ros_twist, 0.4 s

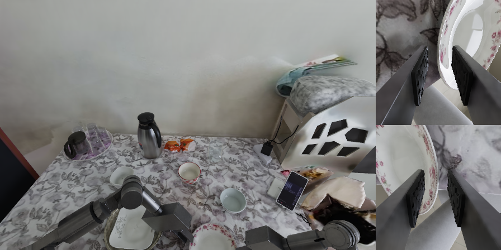R 285 -194 45, 12 59 -80, -20 -77 -60, 23. L 335 0 44, -21 -58 -79, -20 -77 61, 23. Base. Camera 56 1 798, 79 0 -61, 0 -100 0

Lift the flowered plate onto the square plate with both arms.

right_twist: {linear: {x: 0.002, y: 0.008, z: -0.010}, angular: {x: 0.00, y: 0.00, z: 0.00}}
right_gripper: {position: 0.021}
left_twist: {linear: {x: -0.008, y: -0.009, z: -0.013}, angular: {x: 0.00, y: 0.01, z: 0.00}}
left_gripper: {position: 0.021}
cmd_vel: {linear: {x: 0.000, y: 0.000}, angular: {z: 0.000}}
